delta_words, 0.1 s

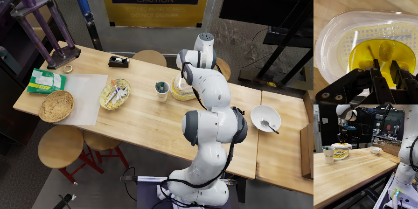R 228 1060 739, -1 100 1, -100 -1 -9, 23. Camera 1202, 0 88 47, 100 0 0

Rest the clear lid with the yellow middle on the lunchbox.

R left 7 up 7 away 14 tipnear 1 ccw 6 tipright 1 close 23
